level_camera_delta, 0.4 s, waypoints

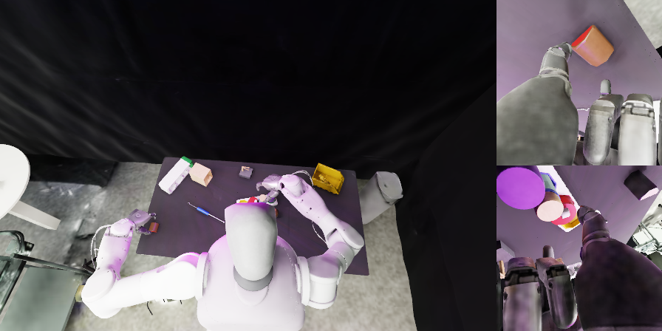R 68 1246 536, -25 96 -15, 48 -1 -88, 61, tips -52 -60 200, -50 -135 201, -25 -78 97, -4 -80 91, 14 -84 82. L -529 1308 391, 0 100 0, 14 0 99, 65, tips -51 66 196, -51 144 196, -22 83 95, -3 85 90, 15 90 78. Camera 1357, -1 87 50, 100 1 0

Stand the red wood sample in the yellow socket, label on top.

R500500500500500500503t500499500i500500500r500500500l500500500 L501530499499500499503t500500500i500500500
